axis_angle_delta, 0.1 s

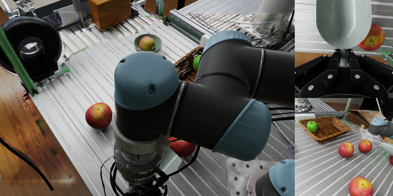R 254 311 142, 0 9 -100, -100 -7 0, 17. Camera 121 391 712, 46 -39 -80, -64 -77 1

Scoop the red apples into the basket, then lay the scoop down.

position: 0.0 0.1 -4.8; gripper: 0.0
